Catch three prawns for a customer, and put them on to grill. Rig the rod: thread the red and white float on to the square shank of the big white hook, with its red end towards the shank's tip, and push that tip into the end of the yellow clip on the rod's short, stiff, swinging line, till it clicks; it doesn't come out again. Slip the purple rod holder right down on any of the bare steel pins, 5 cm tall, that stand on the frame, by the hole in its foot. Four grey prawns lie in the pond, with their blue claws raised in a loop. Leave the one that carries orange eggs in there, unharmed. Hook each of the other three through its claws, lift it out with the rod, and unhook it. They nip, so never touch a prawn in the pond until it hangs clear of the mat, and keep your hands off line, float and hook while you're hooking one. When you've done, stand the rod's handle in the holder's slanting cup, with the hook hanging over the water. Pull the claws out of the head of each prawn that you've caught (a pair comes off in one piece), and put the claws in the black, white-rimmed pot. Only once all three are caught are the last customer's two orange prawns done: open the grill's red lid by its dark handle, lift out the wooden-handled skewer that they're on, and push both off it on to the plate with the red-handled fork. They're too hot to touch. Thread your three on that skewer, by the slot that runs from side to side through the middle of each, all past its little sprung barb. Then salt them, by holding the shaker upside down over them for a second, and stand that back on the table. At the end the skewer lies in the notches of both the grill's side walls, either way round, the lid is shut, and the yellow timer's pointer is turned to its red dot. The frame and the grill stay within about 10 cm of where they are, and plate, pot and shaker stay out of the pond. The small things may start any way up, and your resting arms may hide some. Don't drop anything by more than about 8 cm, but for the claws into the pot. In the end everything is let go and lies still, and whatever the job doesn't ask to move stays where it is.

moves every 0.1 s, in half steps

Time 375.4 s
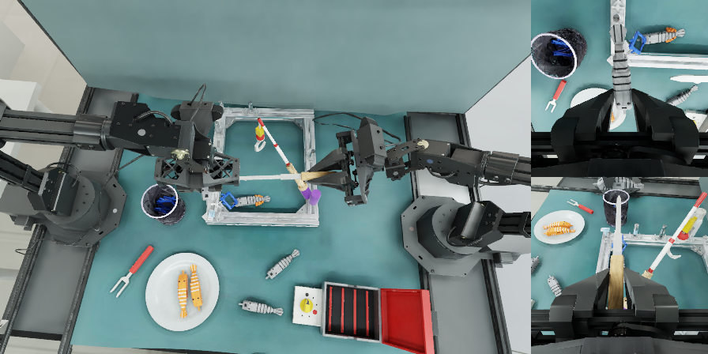C568 R524650308409540496496501600015 L472648299501600504600499499020

L529496498
L529498498498500497490
L524496499
L519494498
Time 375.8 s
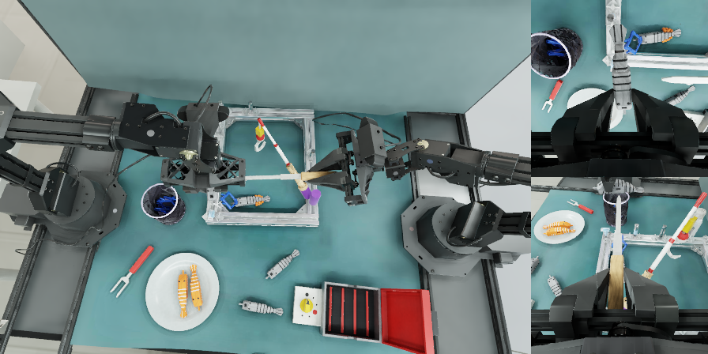C568 R524650308409540496496501600015 L474649299501600503600499499020

L514494499
L513492497
L512492496
L512492499
L512494499
L512494499
L512494499
L512492499
L512494499
L512494499
L510494497
L512492499
L512492499
L520490500499502496490
L528490501500504493490
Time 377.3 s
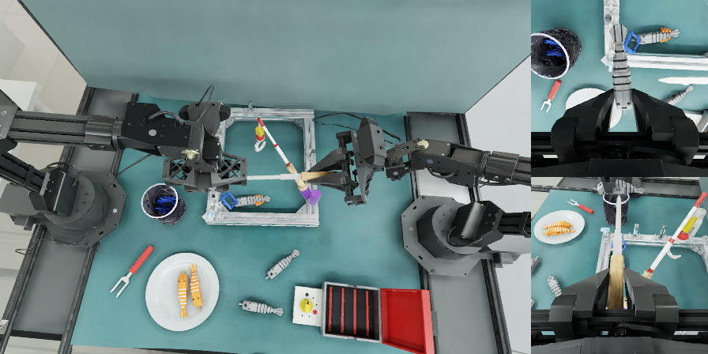C568 R524650308409540496496501600015 L475649299502600503600498499020

L532488498498506491490
L526490501500506493490
L524490499498504494490
L527490499497506492490
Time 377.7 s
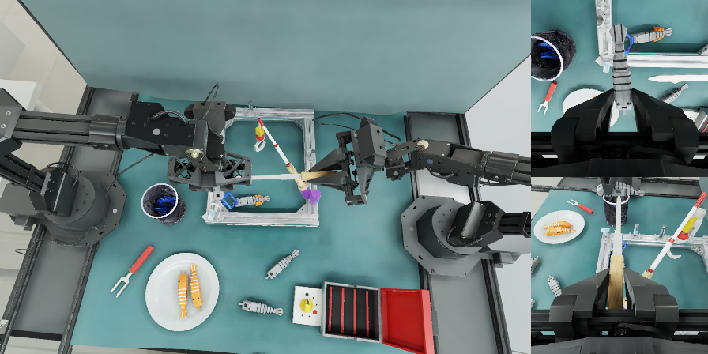C568 R524650308409540496496501600015 L478649299504600503600496496020

L528490501497506492490
L530486500497504492490
L523488500498504494490
L517490499
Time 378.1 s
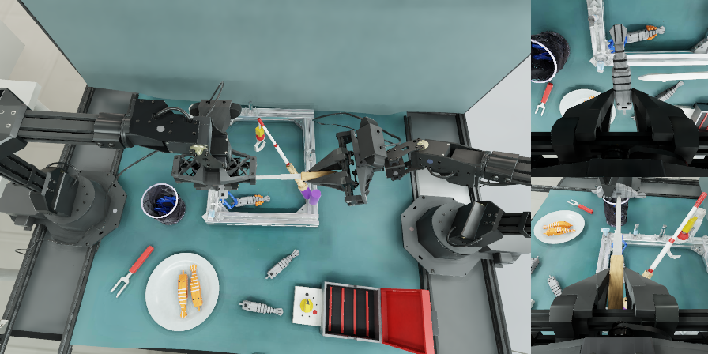C568 R524650308409540496496501600015 L480648300506600502600494494020

L512490499
L512492499
L512492499
L512492499
L512492499
L512492499
L512492499
L512492499
L512492499
L512492499
L512492499
L512492499
L517488499
L524484499
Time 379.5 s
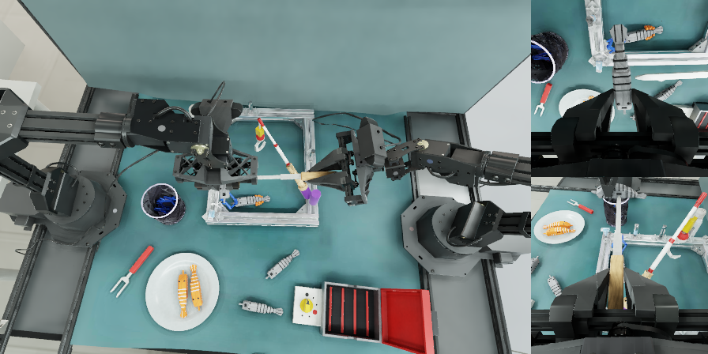C568 R524650308409540496496501600015 L481647300506600502600494494020

L522486499
L516488501
L512490499
L512490499
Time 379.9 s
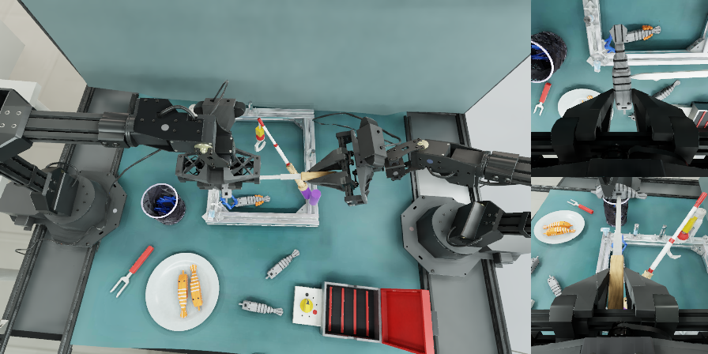C568 R524650308409540496496501600015 L482647300506600501600494494020

L513490500
L512492499
L511492501
L512490499
L513490500
L513492500
L512492499
L512490499
L512490499
L517490499
L523490500
L526490501
L531488501500500493490
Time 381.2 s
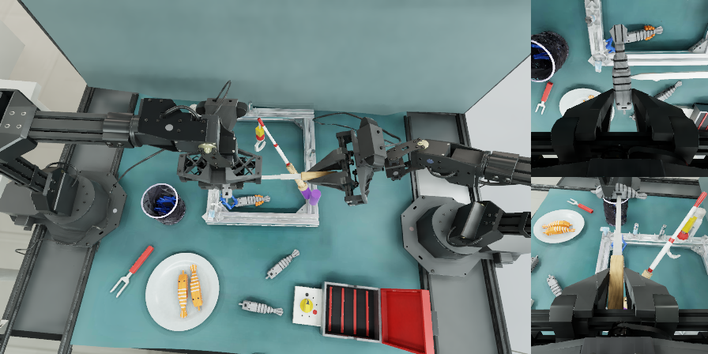C568 R524651308409541496496500600015 L482647300504600501600496494020

L536488500500502493490
L540486500500502490490
R498496497 L536484498499502488490
R495496496 L535484496499502486490
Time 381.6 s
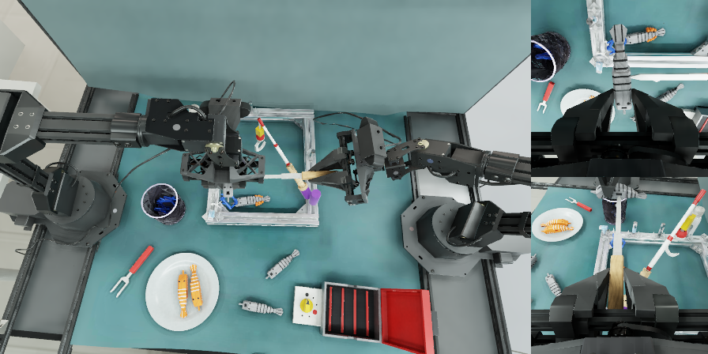C568 R525651309409541496496500600015 L483648300501600501600499495020

R496494495 L535482496499502486490
R496494495 L535482496499502486490
R495494496 L534482494499504486490
R495494496 L534480494499504486490
R495494494 L532480496499504486490
R496494495 L534480494499504486490
R495494496 L534480494499504486490
R496494495 L532480496499504486490
R496494495 L534480494499504486490
R495494494 L532482496499504486490
R495494496 L532482496499504486490
R495494494 L534480494499504486490
R495494494 L525482493499504486490
R496494495 L518482494499504486490
R496494495 L514482495499502486490
R494494495 L507482492499504486490
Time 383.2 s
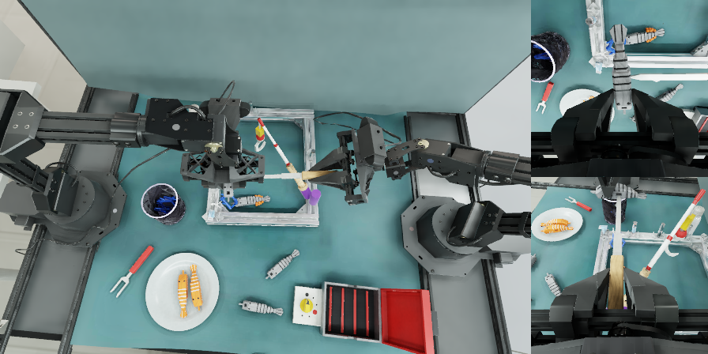C568 R525651309409541497496500600015 L483648300502600501600498495020

R495492496 L502482493499504486490
R496494495 L497484492499504488490
R496496495 L495486494498502491490
R496496495 L496486495501502494490
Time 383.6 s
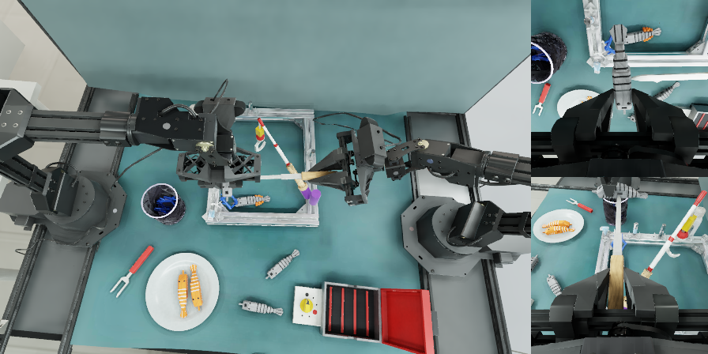C568 R525651308409541496496500600015 L482647300506600501600494495020

R497496500 L500488493
R498496501 L501488494
R497496500 L502488493
R497496500 L502488493
L501488494
L502488493
L502488493
L502488493
L502488493
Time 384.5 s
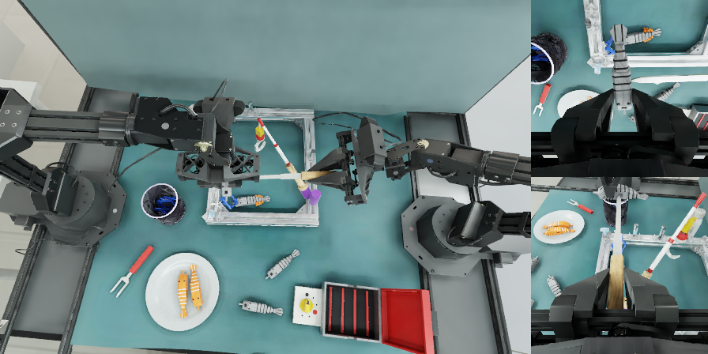C568 R524650308409540496496500600015 L482647301506600502600494495020

L502490493
L504488495
L502488493
L502488493
L501488494
L508488494
L514486492
L514486492
L521486491
L526488491
L526488491
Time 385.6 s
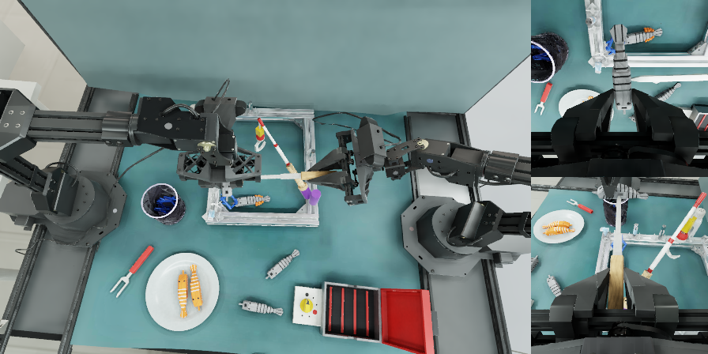C568 R524651308409541496496500600015 L482647300504600502600496495020

L524486492500504493490
L524486492498504491490
L524486492498504491490
L524486492500504490490
L523486490498504491490
L524484492500504490490
L523484490500504490490
L522486493500502490490
L524486492500504490490
L524484492499504488490
L523486490498504491490
L524486492500502490490
L524486492500504490490
L524484492499504488490
L516486491500504490490
L510486493500504490490
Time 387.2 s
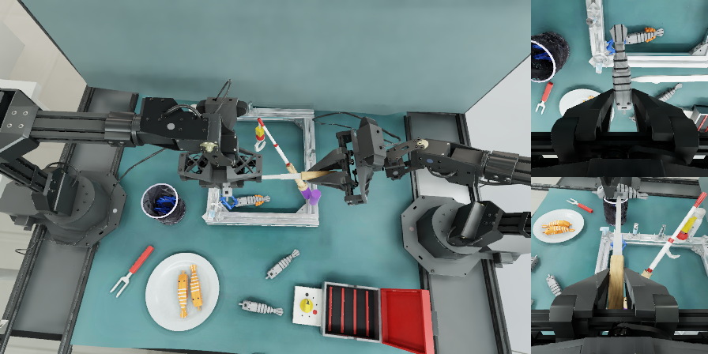C568 R524651308409541496496500600015 L482647300503600502600497495020

L502488493500504490490
L497488492498504491490
L492486493498504491490
L488490494
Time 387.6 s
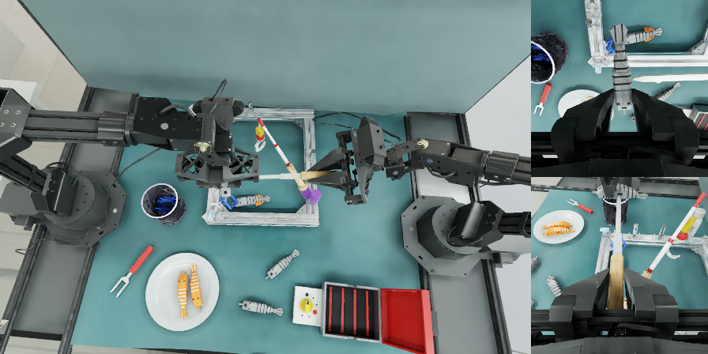C568 R524650308409541496496500600015 L481647300506600502600494495020

L489490496
L495488494
L498490491
L501490492
